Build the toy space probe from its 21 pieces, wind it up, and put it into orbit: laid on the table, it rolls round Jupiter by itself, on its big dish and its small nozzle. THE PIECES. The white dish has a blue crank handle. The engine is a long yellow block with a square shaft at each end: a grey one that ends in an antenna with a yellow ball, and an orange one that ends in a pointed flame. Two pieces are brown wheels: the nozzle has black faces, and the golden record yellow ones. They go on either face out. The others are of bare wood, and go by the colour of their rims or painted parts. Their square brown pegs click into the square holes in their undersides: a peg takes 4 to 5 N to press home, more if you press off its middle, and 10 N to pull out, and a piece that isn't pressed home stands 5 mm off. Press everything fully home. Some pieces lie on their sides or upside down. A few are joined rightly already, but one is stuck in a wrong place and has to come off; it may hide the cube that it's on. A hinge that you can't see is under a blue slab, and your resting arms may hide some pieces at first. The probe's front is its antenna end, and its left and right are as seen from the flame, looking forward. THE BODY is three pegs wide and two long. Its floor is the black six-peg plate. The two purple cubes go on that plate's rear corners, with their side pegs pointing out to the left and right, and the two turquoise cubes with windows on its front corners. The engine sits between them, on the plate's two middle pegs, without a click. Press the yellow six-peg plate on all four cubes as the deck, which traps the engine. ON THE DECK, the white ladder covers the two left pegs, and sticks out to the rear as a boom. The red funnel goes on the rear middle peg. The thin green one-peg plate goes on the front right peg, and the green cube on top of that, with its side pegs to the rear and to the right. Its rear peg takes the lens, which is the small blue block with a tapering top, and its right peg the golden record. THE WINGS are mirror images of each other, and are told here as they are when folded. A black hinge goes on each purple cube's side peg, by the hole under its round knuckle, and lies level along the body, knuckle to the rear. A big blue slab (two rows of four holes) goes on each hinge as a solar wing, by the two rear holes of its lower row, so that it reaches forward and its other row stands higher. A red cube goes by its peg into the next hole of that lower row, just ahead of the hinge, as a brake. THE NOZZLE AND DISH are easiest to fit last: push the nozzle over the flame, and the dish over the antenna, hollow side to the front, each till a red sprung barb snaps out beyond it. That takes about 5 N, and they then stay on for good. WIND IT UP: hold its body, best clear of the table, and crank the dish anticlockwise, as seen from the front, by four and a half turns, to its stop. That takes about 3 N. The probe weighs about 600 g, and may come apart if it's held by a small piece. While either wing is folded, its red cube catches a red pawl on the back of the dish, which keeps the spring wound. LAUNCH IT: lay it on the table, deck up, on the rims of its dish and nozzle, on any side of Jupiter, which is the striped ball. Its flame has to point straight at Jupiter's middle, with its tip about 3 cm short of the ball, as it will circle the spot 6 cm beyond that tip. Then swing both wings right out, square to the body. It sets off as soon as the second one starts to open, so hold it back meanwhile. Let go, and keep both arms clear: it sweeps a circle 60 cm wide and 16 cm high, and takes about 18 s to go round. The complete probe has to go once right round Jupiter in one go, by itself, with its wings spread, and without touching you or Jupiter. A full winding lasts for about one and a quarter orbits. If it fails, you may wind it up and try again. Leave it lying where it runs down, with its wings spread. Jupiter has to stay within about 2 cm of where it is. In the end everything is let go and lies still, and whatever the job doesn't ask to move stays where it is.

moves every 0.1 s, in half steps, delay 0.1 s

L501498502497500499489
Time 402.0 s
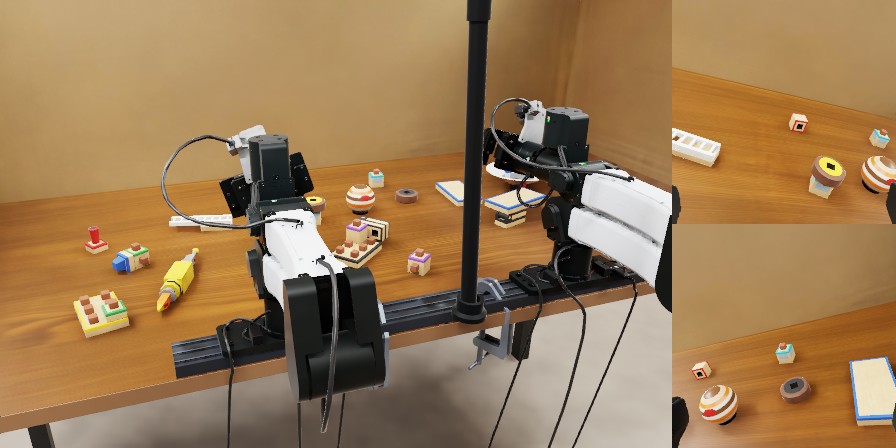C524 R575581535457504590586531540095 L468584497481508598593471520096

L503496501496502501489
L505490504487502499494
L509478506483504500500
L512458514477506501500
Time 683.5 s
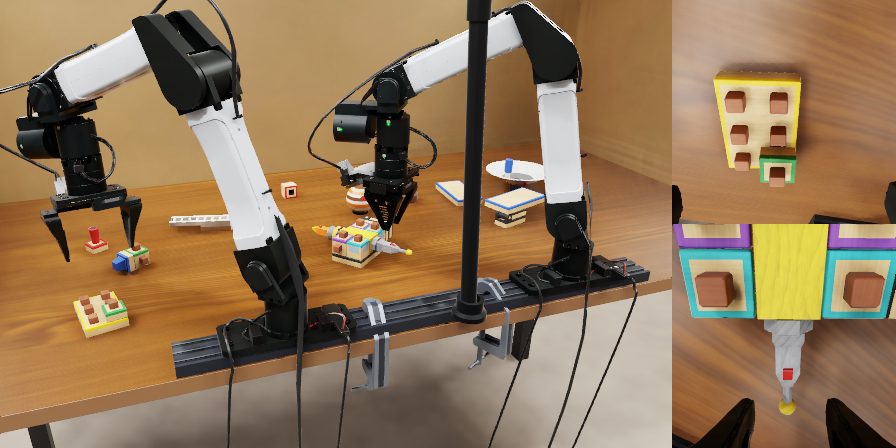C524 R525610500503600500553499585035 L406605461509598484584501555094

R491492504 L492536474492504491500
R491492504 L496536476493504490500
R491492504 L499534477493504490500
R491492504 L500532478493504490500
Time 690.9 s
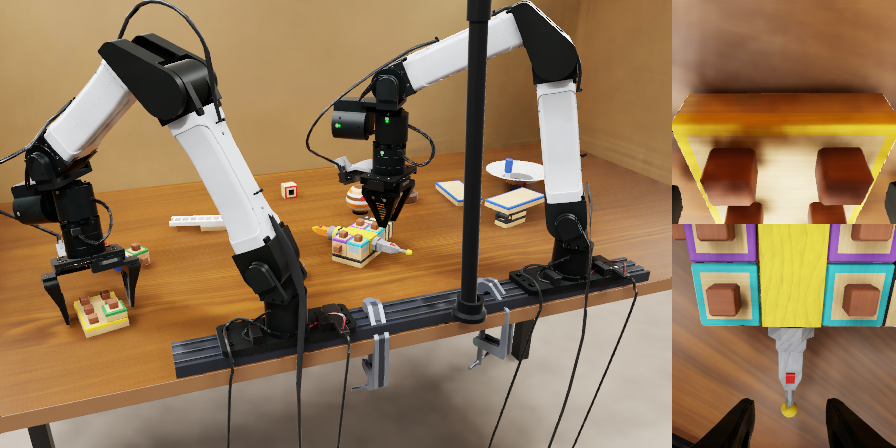C524 R524608500501600500553499585035 L407626452514597478585500553094

L505514494498500494500
L505514494498500494500
L505514494498500494500
L505514494498500494500
L505514494498500494500
L505514494498500494500
L505514494498500494500
L504514495
L502508496
L502504499
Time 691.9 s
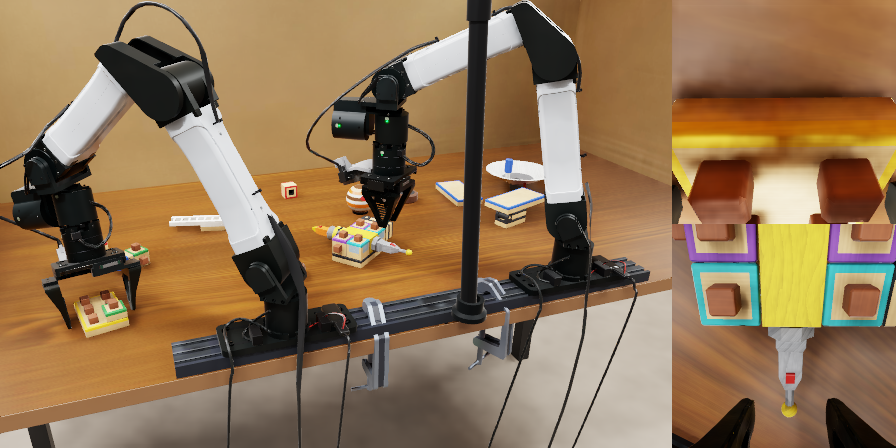C524 R524608500501600500553499585035 L407628451516596478585499553094

L502504499
L502504499
L502504499
L502504499
L502504499
L502504499
L502504499
L502504499
L502504499
L501498502
L501492504501500502500
L498494504
L498494504
L498494504
L498494504
L498494504
L499494503
L499494503
L499494503
L499494503
L499494503
L499494503
L499494503
L499494503
L496488505
L495480506502500506500
L492482506
L492482506502500506500
L494492502
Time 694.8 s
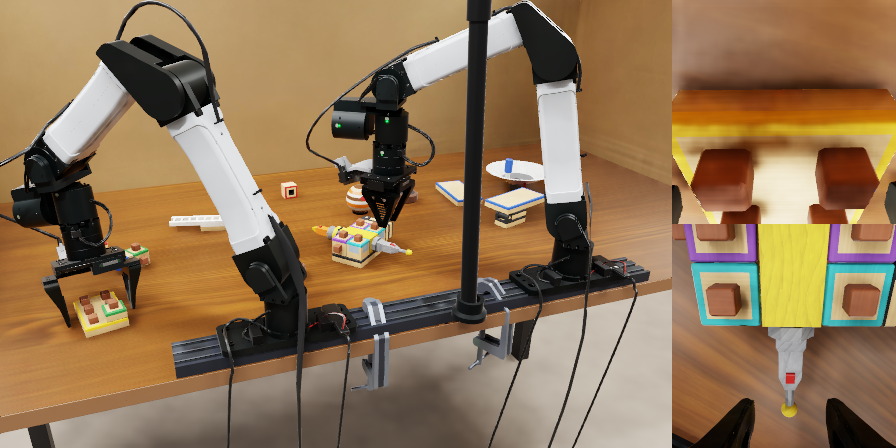C524 R524608500501600500553499585035 L407627451515596477585499553094

L496500501500500500500
L497502499
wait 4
R501498502498504501540 L498502501500500500460
R499496503499506503540 L498502501500500500460
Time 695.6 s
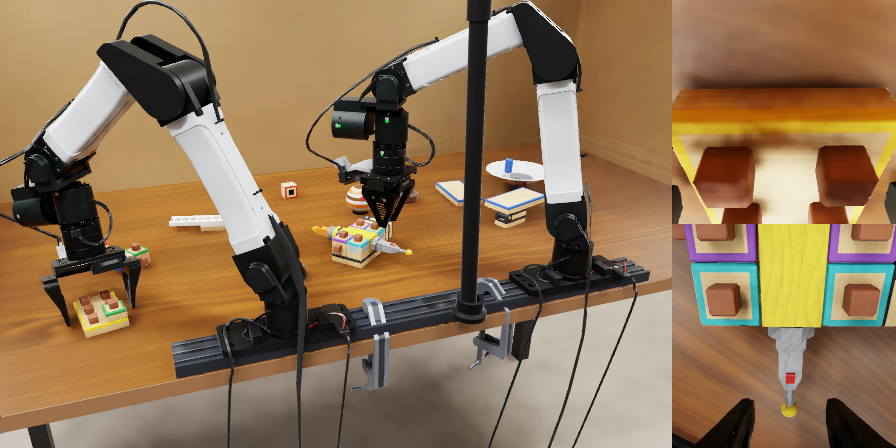C524 R524608500501600500553499585046 L407627451515596478585499553085

R498494504497512507539 L498502501500500500460
R497490507495518511521 L498502501500500500460
R498486508490528514510 L497502499500500500460
R498480511487536521500 L497502499500500500460
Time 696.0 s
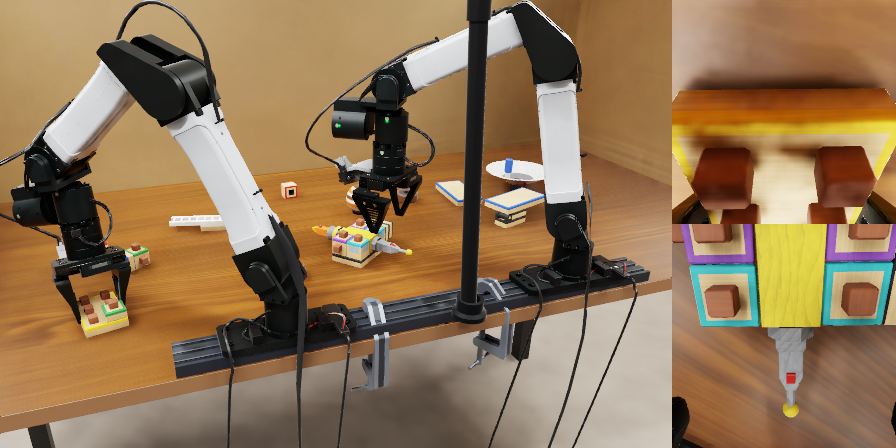C524 R524608500500600500556500583095 L407627451515596478585499553063

R501476512484542523500
R504476507482546524500
R504480507480548523500 L498498501
R508484504477548523500 L498494501
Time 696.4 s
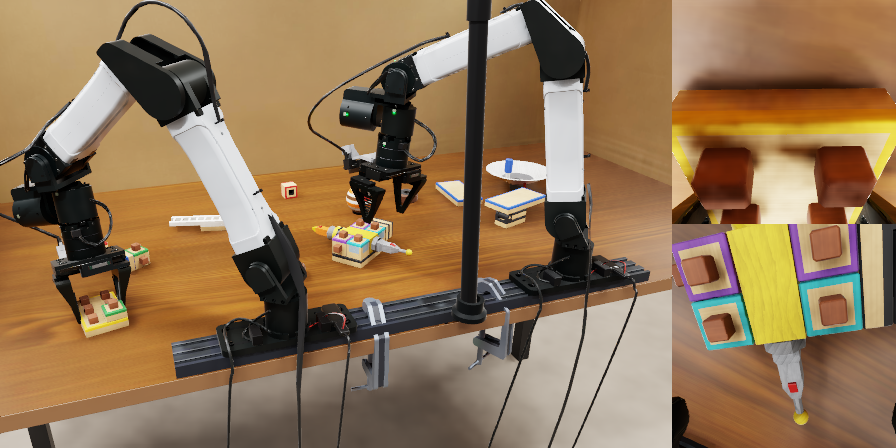C524 R523606503490599496570510570095 L407627451515596478585499553063

R508486504476548521500 L496480505
R508484504476548521500 L496468508501502502490
R508484504474546522500 L488448525503504508490
R509484503474546522500 L486434543503508512490
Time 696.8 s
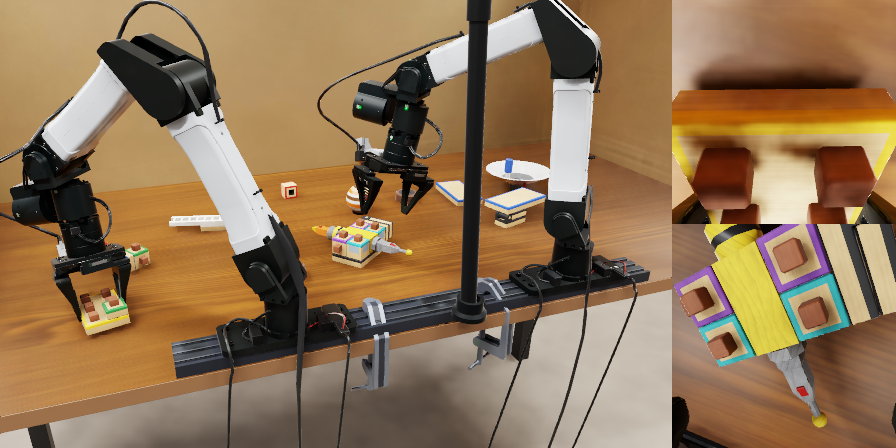C524 R523605505478597491583524551095 L408625451517596477585498552063

R511486502475542520500 L487426567507514517490
R510486500475540520500 L490424577509514520490
R507488500478534517500 L493434572508512519490
R509488499478532515500 L505442574508512516490
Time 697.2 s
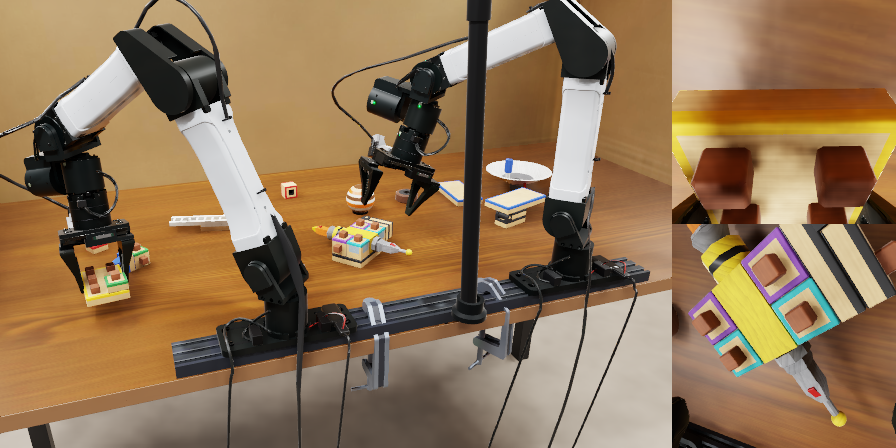C524 R524604507467594487589535530095 L407617460511597477590501544063

R509488499478530515500 L512448579509512513490
R510488500480530516500 L519446584512514514490
R509488499485522513500 L510454561511508512490
R509488499483522514500 L517456561511508512490
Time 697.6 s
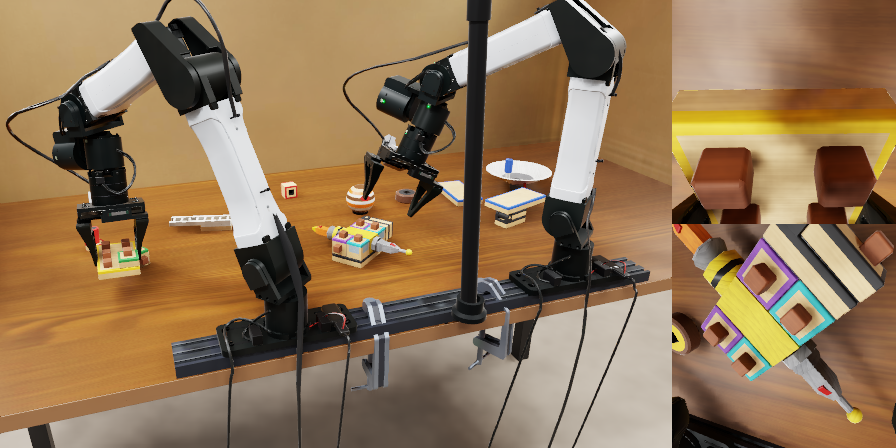C524 R524603508460590485590542514095 L410612472505597478593504535063

R507488500483524514500 L525458565511510509490
R511488502480528516500 L538454581511514509490
R509488499485520513500 L526458560511510509490
R511490498482520512500 L529460557511508509490
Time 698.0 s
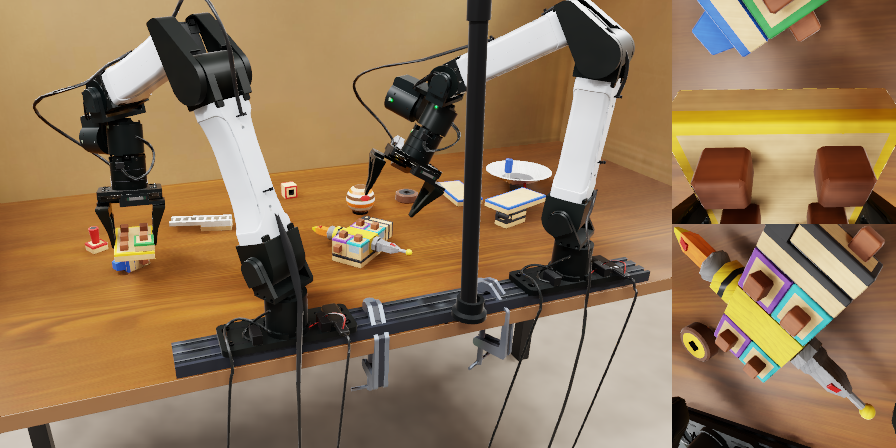C524 R525603509454587484588547501095 L414609481501598480596505527063

R511490498481522515500 L536460560510510508490
R513488501480526516500 L549456573512514507490
R511488498485520513500 L535460556512510507490
R511488498482520512500 L539462551512508507490
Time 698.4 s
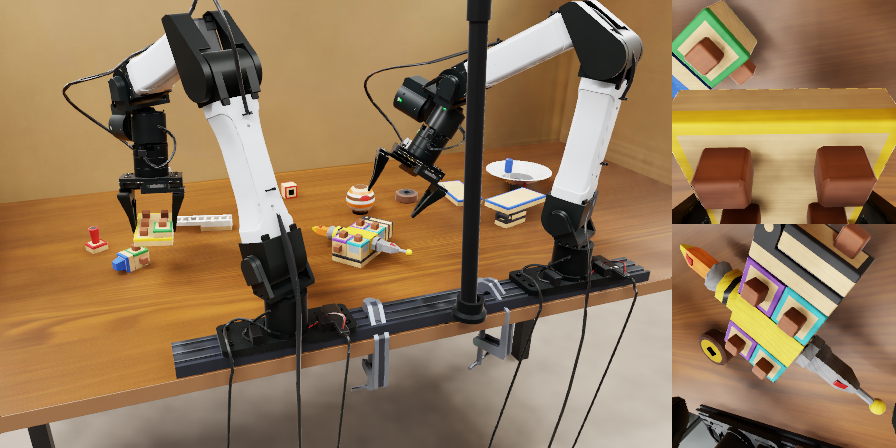C524 R526602510448584483585551489095 L421607490498598482598505519063

R511490498480522513500 L546462553511510505490
R513488501478526515500 L561460565511514505490
R511488498483518514500 L544464550512510504490
R511488498483518514500 L548464545512508504490
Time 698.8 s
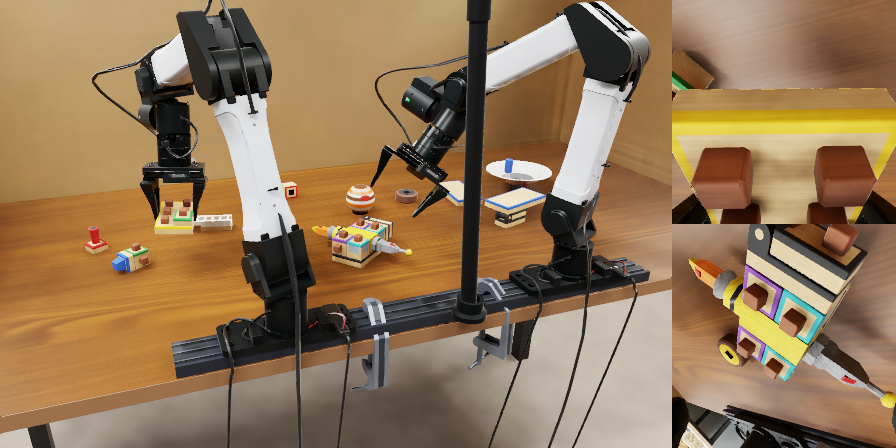C524 R527602511442580483581553476095 L429605498496599483599505510063

R512490497481520515500 L555464545511510502490
R515490497477524516500 L570462554511516502490
R514490495482518512500 L553466542511510502490
R513490494480518513500 L554466536511508502490
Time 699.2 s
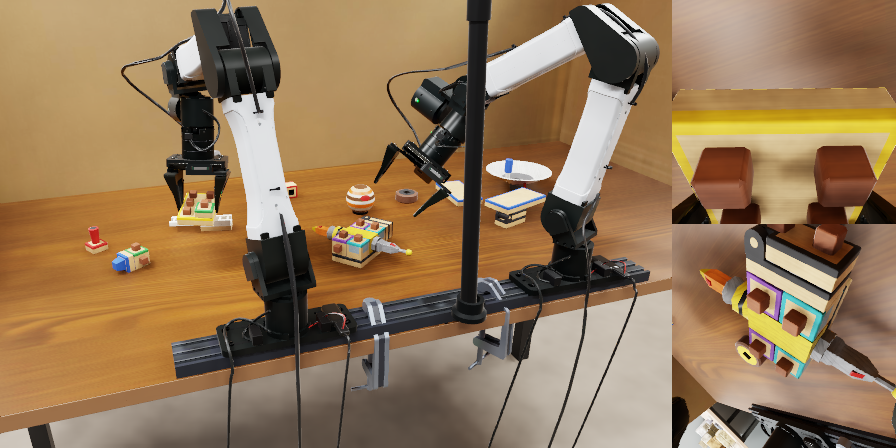C524 R528601512437576483575555464095 L438604505495599485600505502063

R512488497480518516500 L561464536511510502490
R515488497475522517500 L578462544513516501490
R513490494480516513500 L558466536513510501490
R514490493480516513500 L560468527512508499490
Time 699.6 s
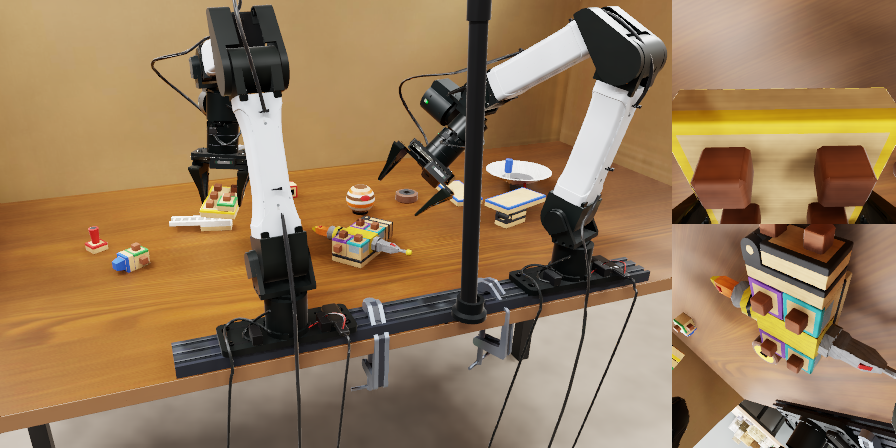C524 R530600513431571484568555453095 L448602510494599486600505493063

R514490493478518515500 L566468525510510500490
R518490495475520517500 L585466529510516500490
R514492493480514513500 L563468522509510499490
R513492491480514513500 L563470518511508498490
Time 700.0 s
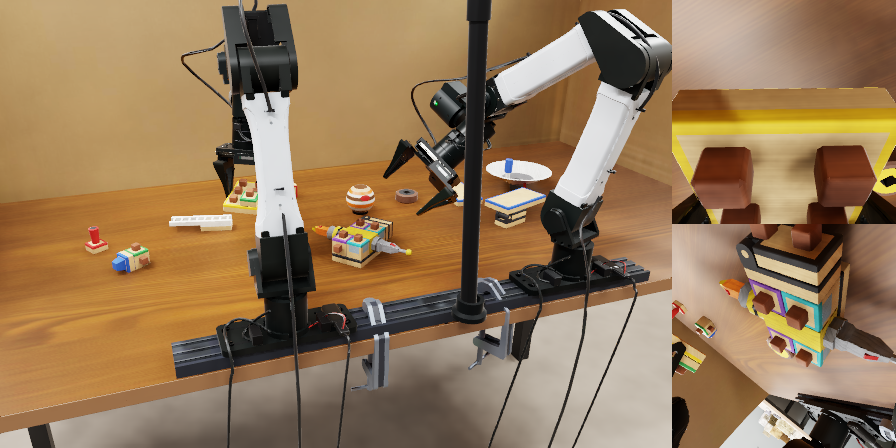C524 R531600513426566484561554442095 L459601514494599487599504483063

R514492493478516515500 L569470516511510498490
R519492492475518517500 L586470516509514499490
R515494490478514515500 L567472513508510497490
R515494487478514515500 L565476507508510497490
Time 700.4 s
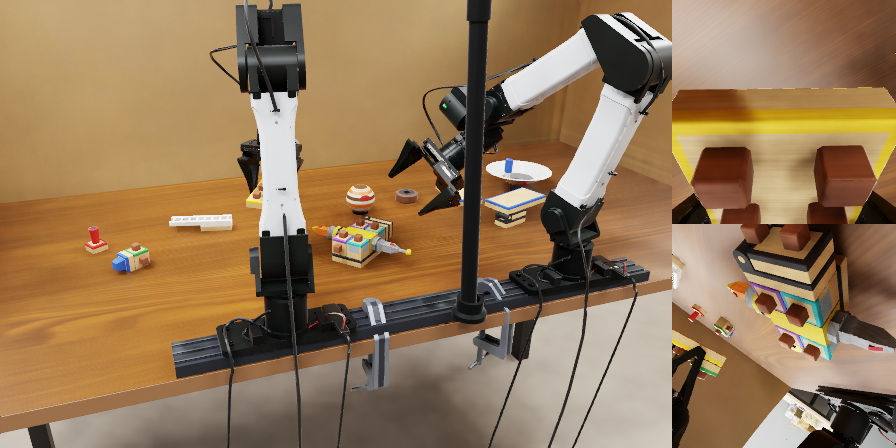C524 R533600514422561486554552434095 L468601515493599488597504476063

R518494488476514514500 L571476505508510497490
R523496487472516516500 L589478503505516497490
R517496489478512515500 L568478500505510497490
R516496484477510513500 L564482495505508497490
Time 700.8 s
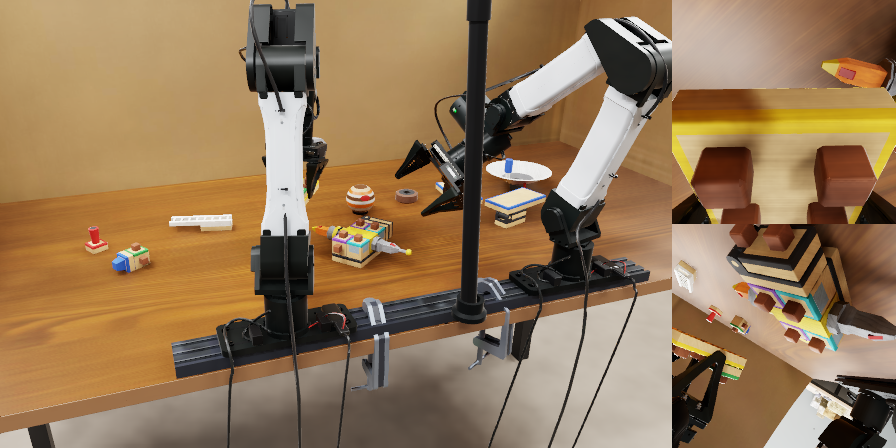C524 R535600513418556487545548425095 L480600516493599488594503467063

R516498484476512514500 L569486492503510498490
R519500485474514515500 L586490485501516497490
R516498484479510512500 L563490486501510497490
R515498483481506511500 L559500479498508497490
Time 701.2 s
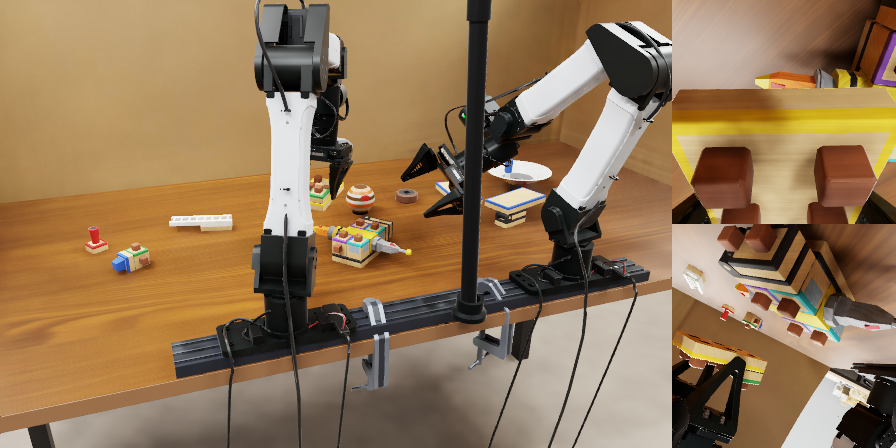C524 R537601512414550487537542417095 L492600515492599489591502458063

R513498484483506511500 L558508475496508498490
R514500485483506511500 L565514468493512500490
R512500485487504509500 L550514471493508500490
R508498487491504508500 L537518472491504501490
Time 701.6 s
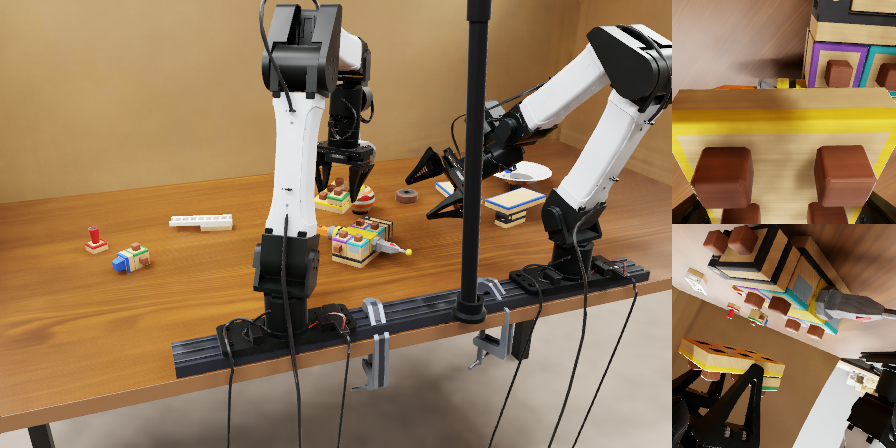C524 R539601511413547487532536413095 L502601512492599488587502451063

R507496488493502507500 L528524474489502502490
R508498490493502507500 L527528472488504501490
R508498490495502506500 L524528474488504501490
R508500490495502506500 L521524478491502501490
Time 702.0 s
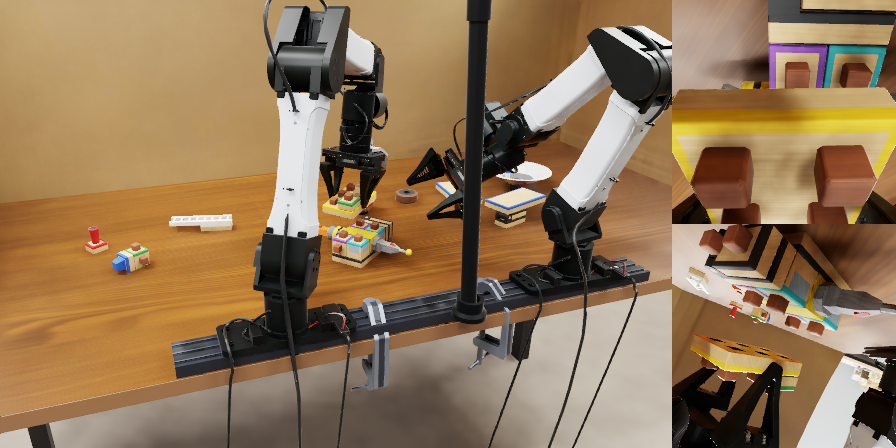C524 R539601511412545487531534411095 L506603510490598486585501448063

R508498490496502505500 L515518483493500500490
R506498491496500505500 L513520484491500501490
R507498493497500507500 L512522485492500503490
R507498493497500507500 L513526484492500503490
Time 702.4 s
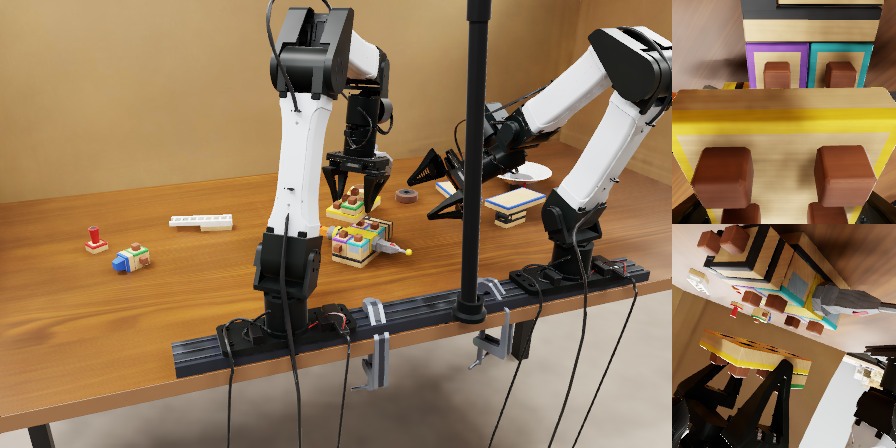C524 R539601511412545487530534411095 L507604509490598484585500447063

R506500491 L512522485492500503490
R506500491 L508518487494500502490
R506500491 L507518488494500502490
R506500491 L507514488
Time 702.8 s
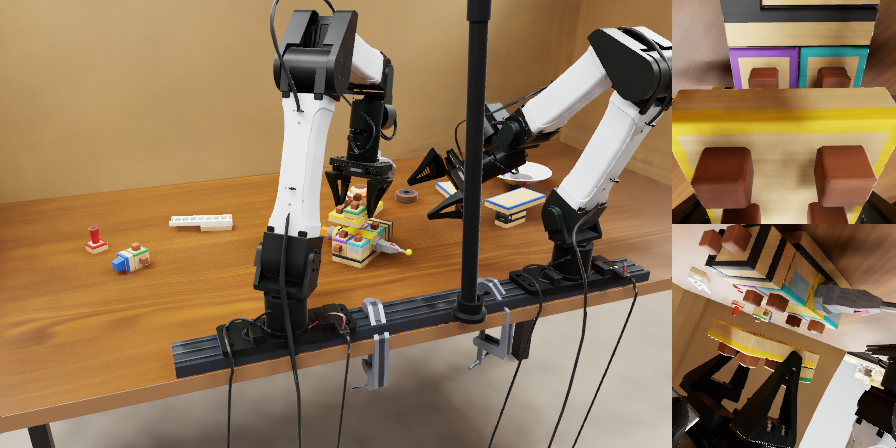C524 R539601511411544487530534411095 L508607508489598482584500446063

R506500491 L507514488
R506500491 L505512489
R504498492 L505510489
R502496496 L505512489
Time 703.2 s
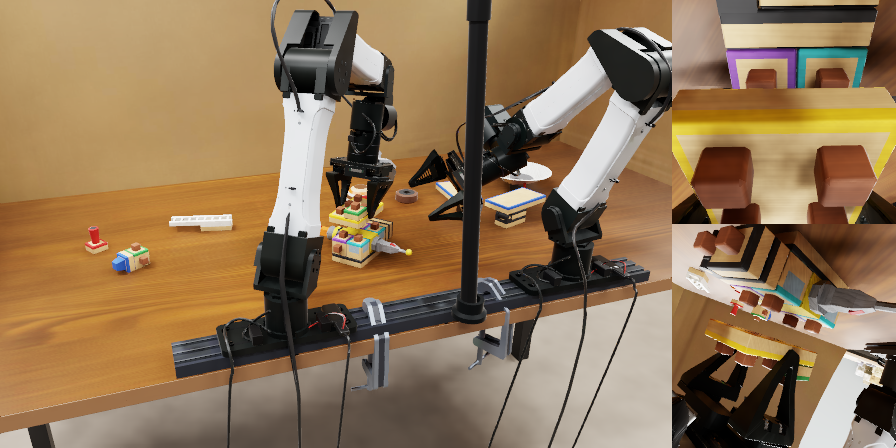C524 R540601510411544487529533410095 L509607508489598481584500446063

L505512489
L505510489
L505510489
L505510489
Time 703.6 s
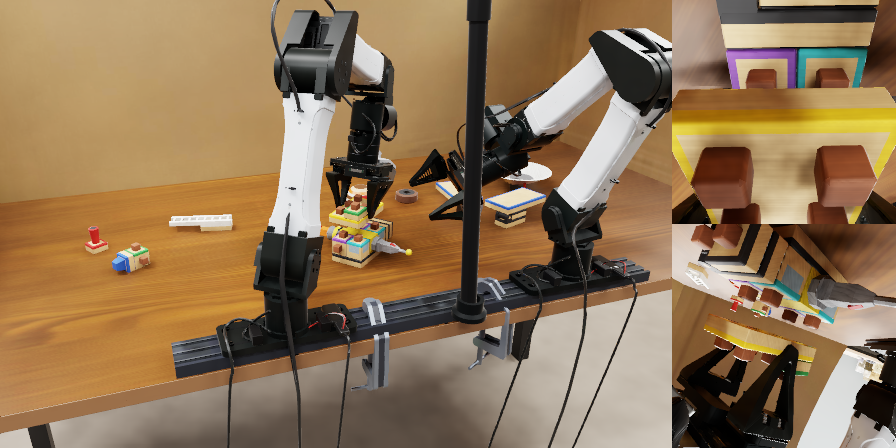C524 R540601510410542487529533410095 L509607508488598481584500446063

L505510489
L505512489
L503510491
L504506495
L502504496
L502504496
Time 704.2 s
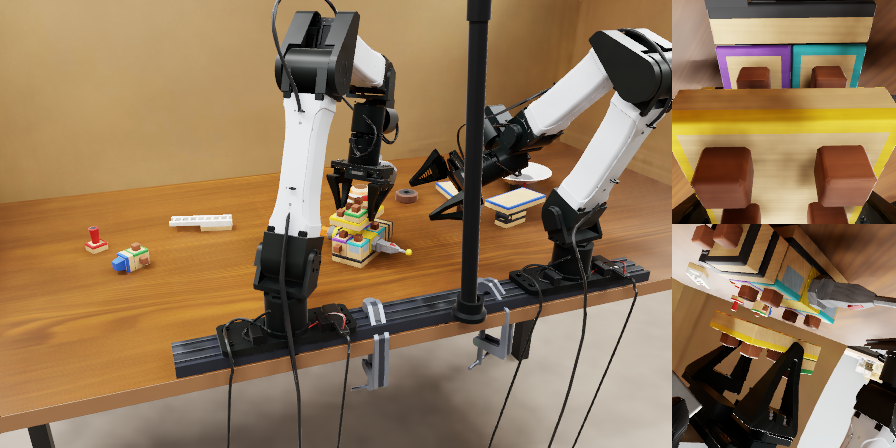C524 R540601510410542487529533410095 L509608507488597480584499446063

L502504496
L502504496
L503502498
L502502496
L503502498
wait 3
L502506499
L502508499497498499490
L503512498494498499490
L503516498494498499490
L503512501
L503508501498500497490
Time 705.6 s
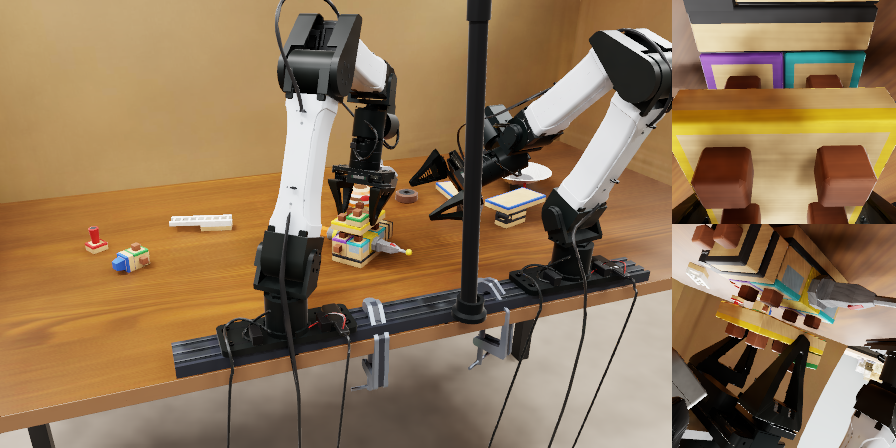C524 R540601510410542487529534410095 L510610506488597477585498447063

L502506499
L500506500
L499504498
hold
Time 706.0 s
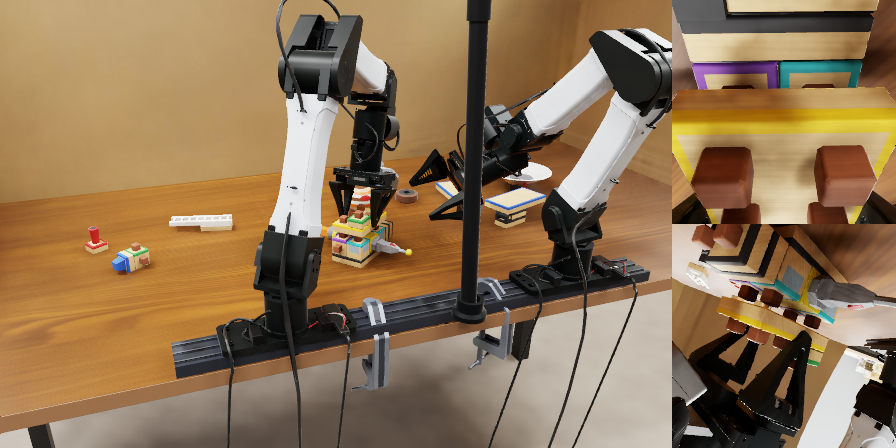C524 R540601510410542487529534410095 L510611506489597477585497447063

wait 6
L497500502
L497502502
L498502504499502503490
L498504504
L499506506
L498506508
L497508507
